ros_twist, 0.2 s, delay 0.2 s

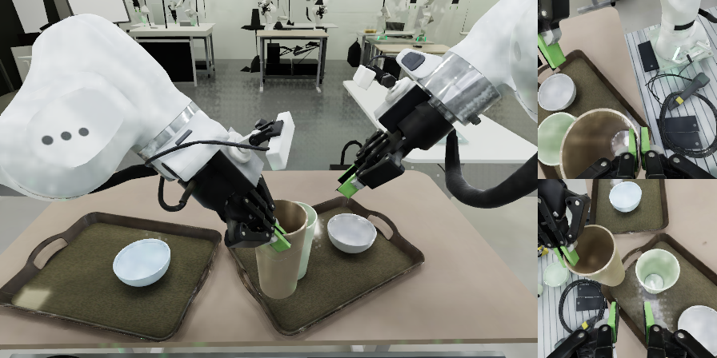R 293 -160 277, 5 60 -80, 97 -22 -10, 31. L 207 -47 237, -4 -61 -79, -98 17 -8, 7. Camera -107 -29 545, 84 -1 -54, -1 -100 0

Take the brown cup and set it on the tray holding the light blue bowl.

right_twist: {linear: {x: 0.187, y: -0.125, z: -0.110}, angular: {x: -0.03, y: 0.16, z: -0.21}}
right_gripper: {position: 0.031}
left_twist: {linear: {x: 0.078, y: 0.255, z: -0.003}, angular: {x: -0.01, y: -0.02, z: 0.31}}
left_gripper: {position: 0.000}
